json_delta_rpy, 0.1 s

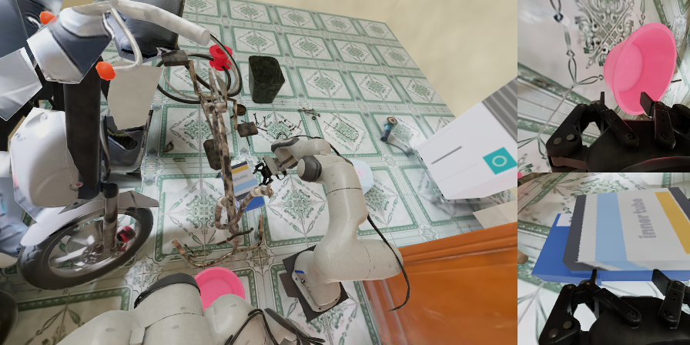R 569 -413 56, -6 75 -66, 100 6 -3, 88. L -121 -71 197, 46 22 -86, 77 38 51, 61. Camera 80 1 1229, 39 -34 -86, -38 -91 18

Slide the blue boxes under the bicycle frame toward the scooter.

{"right": {"position": {"x": -0.6, "y": 13.0, "z": 0.4}, "rotation": {"roll": 1.9, "pitch": 0.0, "yaw": -0.2}}}
